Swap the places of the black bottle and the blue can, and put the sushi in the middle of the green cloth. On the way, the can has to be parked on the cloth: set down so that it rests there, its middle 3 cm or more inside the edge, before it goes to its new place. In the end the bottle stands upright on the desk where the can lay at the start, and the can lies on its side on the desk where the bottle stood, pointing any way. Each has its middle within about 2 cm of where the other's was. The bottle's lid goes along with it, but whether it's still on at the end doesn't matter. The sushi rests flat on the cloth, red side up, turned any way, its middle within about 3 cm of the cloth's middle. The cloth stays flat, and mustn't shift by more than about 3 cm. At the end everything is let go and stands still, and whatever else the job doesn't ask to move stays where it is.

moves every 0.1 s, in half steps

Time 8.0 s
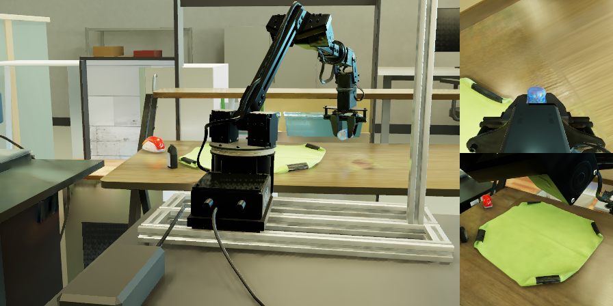C511 R562552565503600507417498556020

R453496479500520500490
R435498478500524500490
R444496484500516500490
R444496484500516498490
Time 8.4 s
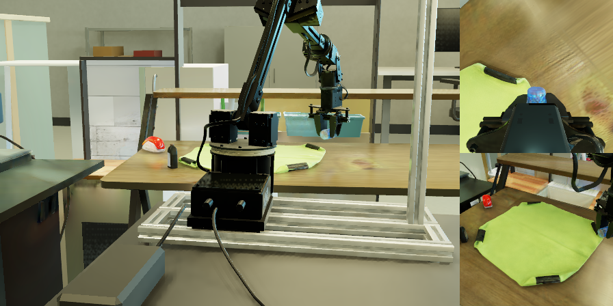C511 R552551561503600507428497569020

R439500477500524498490
R449500481500516498490
R446504484500514498490
R447510480500518498490
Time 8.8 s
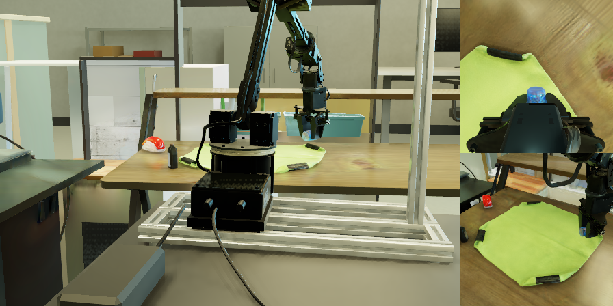C511 R544551558504600507439497579020

R453510481498516498490
R467508490498508498490
R481516495500502498490
R489524494500504500490
